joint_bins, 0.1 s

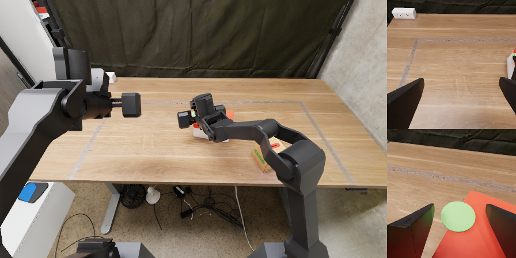R joints 30 120 77 17 15 7, 525 8 102, 88 22 -43, 24 -97 1, 59. L joints 0 70 75 -44 -1 -1, 355 250 279, 78 1 -63, 1 -100 0, 86. Camera -57 16 618, 68 1 -73, 1 -100 -1

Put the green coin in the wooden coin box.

128 129 128 129 128 128 175 128 128 128 128 128 128 255
